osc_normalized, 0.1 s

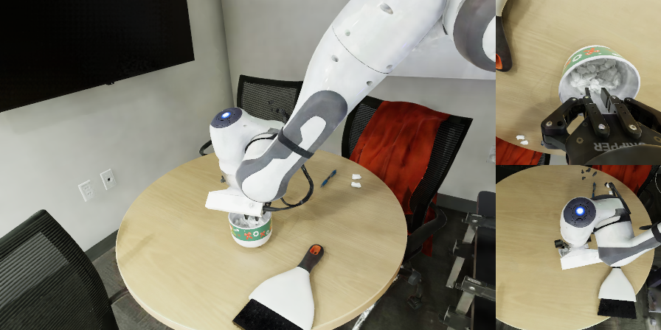R 704 79 68, 9 -25 -96, 96 27 2, 26. Camera 311 581 587, 53 -69 -48, -82 -57 -10

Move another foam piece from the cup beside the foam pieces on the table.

[-0.001, 0.001, -0.018, 0.000, 0.000, 0.000, 0.39]
